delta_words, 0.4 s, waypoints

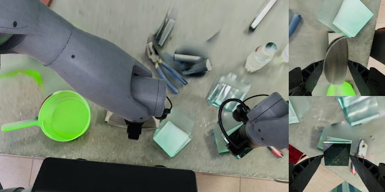R 274 857 46, 6 99 -9, 81 1 59, 69. L -32 857 109, -8 100 -4, -12 -5 -99, 56. Camera 903, 0 98 19, 100 0 0

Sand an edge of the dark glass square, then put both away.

R right 1 down 6 away 1 tipaway 0 close 41 L left 1 down 6 away 1 tipaway 0 close 40
